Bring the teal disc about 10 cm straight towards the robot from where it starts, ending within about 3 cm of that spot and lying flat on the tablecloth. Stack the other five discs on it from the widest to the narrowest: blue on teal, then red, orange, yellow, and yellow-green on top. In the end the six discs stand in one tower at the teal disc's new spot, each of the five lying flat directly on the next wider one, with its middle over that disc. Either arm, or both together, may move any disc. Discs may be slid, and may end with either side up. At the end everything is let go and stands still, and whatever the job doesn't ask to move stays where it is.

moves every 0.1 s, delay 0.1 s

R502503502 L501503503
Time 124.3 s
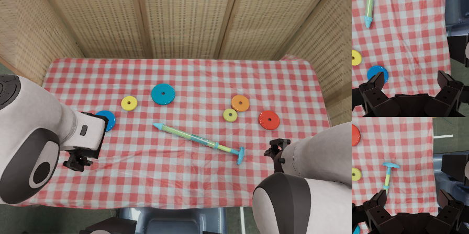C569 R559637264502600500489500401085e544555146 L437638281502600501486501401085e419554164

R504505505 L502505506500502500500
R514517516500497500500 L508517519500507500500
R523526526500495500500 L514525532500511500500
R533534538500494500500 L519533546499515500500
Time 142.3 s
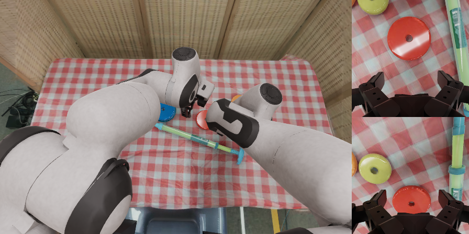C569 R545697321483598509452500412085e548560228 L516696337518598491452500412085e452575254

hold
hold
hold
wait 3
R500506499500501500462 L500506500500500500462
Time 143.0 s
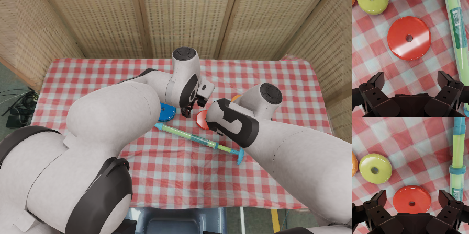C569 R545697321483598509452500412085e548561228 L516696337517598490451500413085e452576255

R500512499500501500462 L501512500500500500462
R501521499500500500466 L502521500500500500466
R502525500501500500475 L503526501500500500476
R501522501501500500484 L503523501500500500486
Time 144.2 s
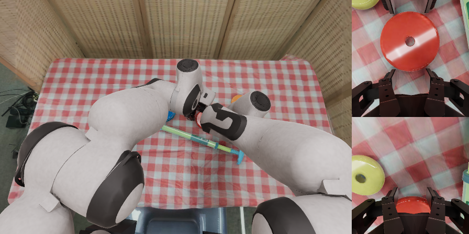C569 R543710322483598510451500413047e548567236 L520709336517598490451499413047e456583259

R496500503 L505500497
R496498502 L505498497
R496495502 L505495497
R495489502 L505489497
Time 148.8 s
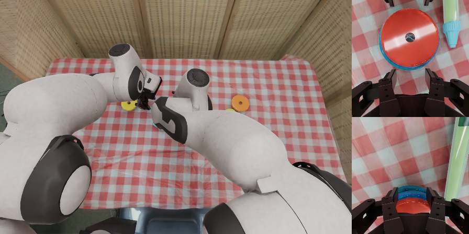C569 R496703334481598507464500407047e532572239 L467701346519598492463499407047e435571256

hold
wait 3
R503500500500498499500 L496499500
R507500500500497499500 L492499500
R524500502499490498538 L476498499501500502538
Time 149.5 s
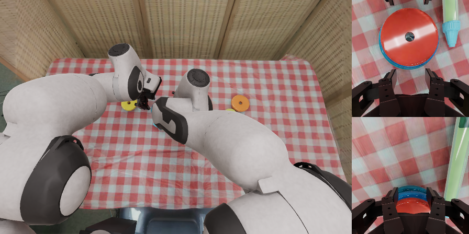C569 R496702334481598507466500406047e533572239 L466701346518598492464499407047e435571256

R539500503499483497538 L462497498502500504538
R554499507499478496534 L447496497502500505534
R557500508499473496526 L442495496502500505525
R557500507499472495517 L439496496502500505516
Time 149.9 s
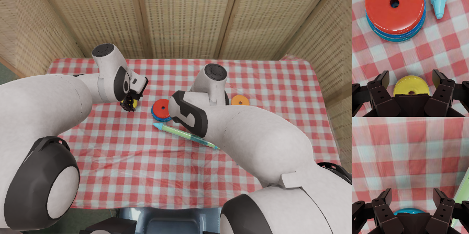C569 R515702336485599502494501400072e539572241 L449700345513599494464499407074e431568254

R558501509500472495509 L440496495503500506506
R558502509500471495500 L441496495502501506500
R558502509500471496500 L442496495502501506500
R558501509501472496500 L450496497502500505500
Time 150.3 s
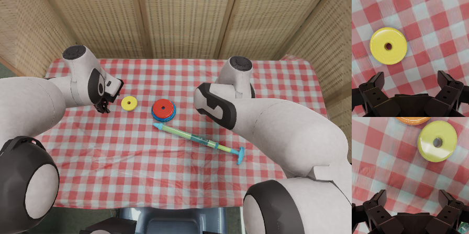C569 R544703339494600497543500410085e550574243 L419697343504600498464499407085e425565250

R558501509502473496500 L459497497502500504500
R548501507502477497500 L478498498
R540502507502481498500 L489499500
R522501505502488498500
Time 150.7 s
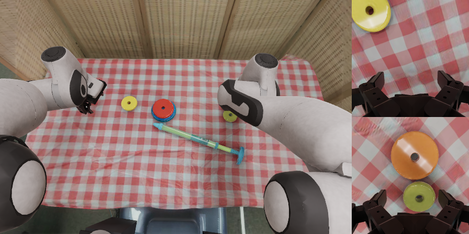C569 R565703342499600499572500431085e557575244 L407696342501600500464500407085e422564249

R510501503501495499500
hold
hold
hold
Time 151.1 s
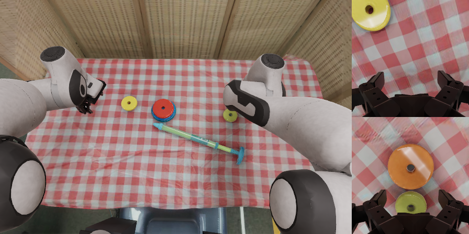C569 R568703343500600500575500434085e559576244 L407696342501600500464500407085e422564249

hold
hold
hold
hold
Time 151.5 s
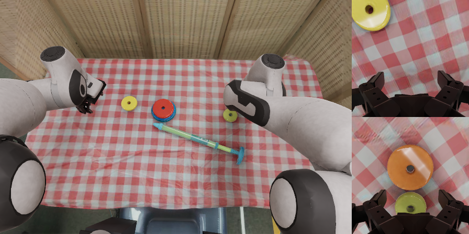C569 R568703343500600500575500434085e559576244 L407696343500600500464500407085e422564249

hold
R500505501
R500509501
R499516503
R499518505
R501517505
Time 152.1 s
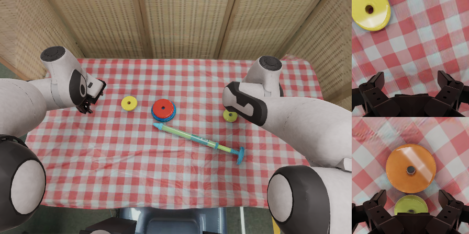C569 R567709343500600499575500434085e560579246 L407696343500600500464500407085e422564249

R503514504
R505507505
R505504506
R506501507
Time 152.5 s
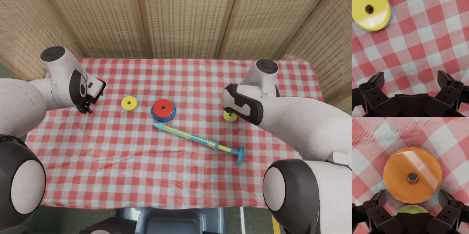C569 R569713346500600500575500434085e560583249 L407696343500600500464500407085e422564249

R506501506
R505500505
R504500505
R504499504
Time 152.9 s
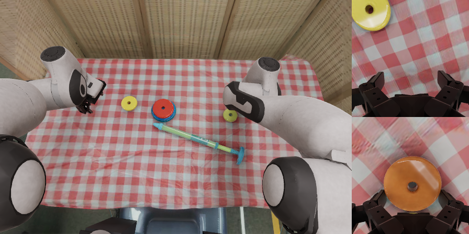C569 R571713347500600500575500434085e561584250 L407696343500600500464500407085e422564249

R503499503
R502497502500500500494
R502497502500500500494
R502494501500500500491
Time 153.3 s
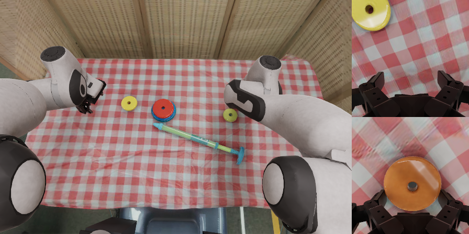C569 R572712349500600500575500434083e561585250 L407696343500600500464500407085e422564249

R502493501500499500491
R501487500500499500477
R500482499500500500477
R500478499500500500477
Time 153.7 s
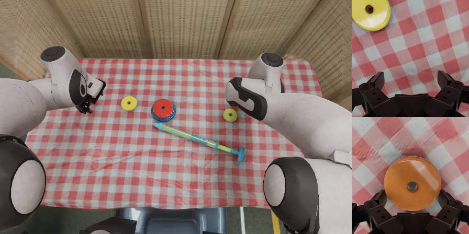C569 R572709349500600500575500434083e561583249 L407696343500600500464500407085e422564249

R499477498
R499482498
R499487498
R500495498
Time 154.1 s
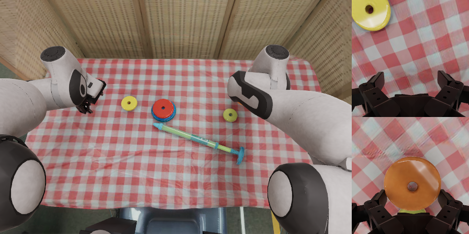C569 R572700349501600500576499434083e560579246 L407696343500600500464500407085e422564249

hold
hold
hold
hold
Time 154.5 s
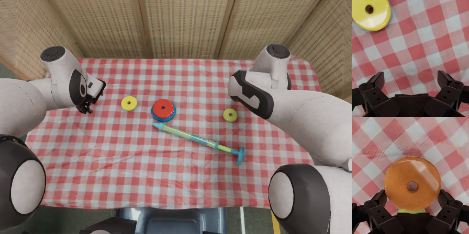C569 R572700349500600500575500434083e561579246 L407696343500600500464500407085e422564249

hold
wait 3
R496500500
R493500499
R476500497
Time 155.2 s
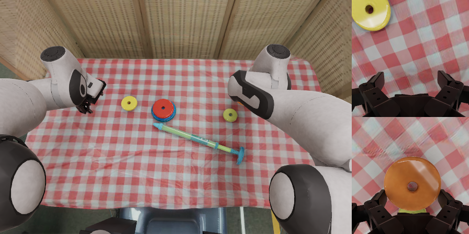C569 R571700349500600500576500435083e559578246 L407696343500600500464500407085e422564249

R461500494
R443500492
R437500490
R436500490
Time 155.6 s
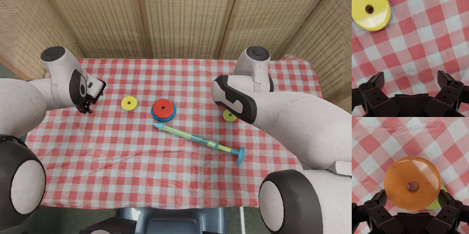C569 R552700346499600500576500435083e554576245 L407696343500600500464500407085e422564249

R436500490
R437500491
R436500491
R436500491
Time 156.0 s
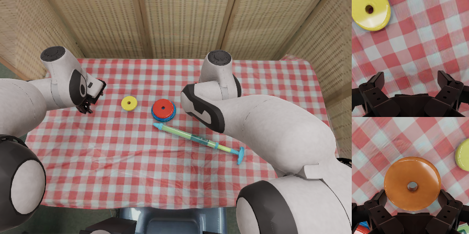C569 R523699342499600500576500435083e544575243 L407696343500600500464500407085e422564249

R436500492
R436501493
R437501493
R446502494
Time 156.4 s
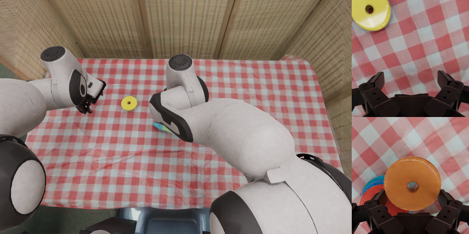C569 R491699337499600500576501435083e533577243 L407696343500600500464500407085e422564249

R457503496
R477507499
R490511501
R499507501
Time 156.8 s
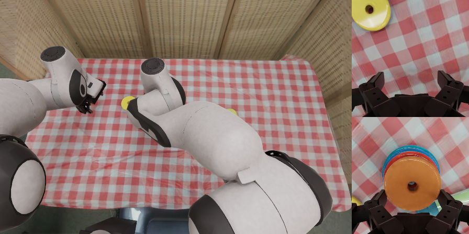C569 R478701336500600500576500435083e527580244 L407696343500600500464500407085e422564249

R500502502
hold
hold
R500501501500501499514
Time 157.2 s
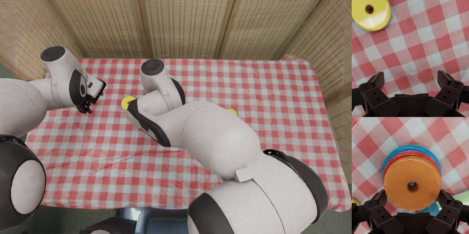C569 R478702336500600500575500434083e527580245 L407696343500600500464500407085e422564249

R499501500
R502494499 L504501500
R506487499 L507501501
R521482498 L523504505
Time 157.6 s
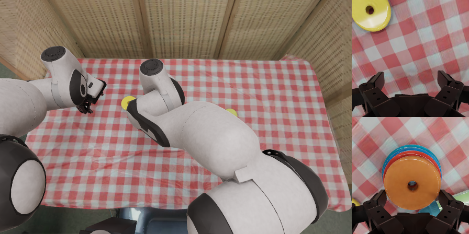C569 R478701336500600500575500434085e527580244 L408696343501600499464500407085e422564249

R533482496 L536505509
R549492496 L553508512
R556498498 L558508513
R559503499 L550507512
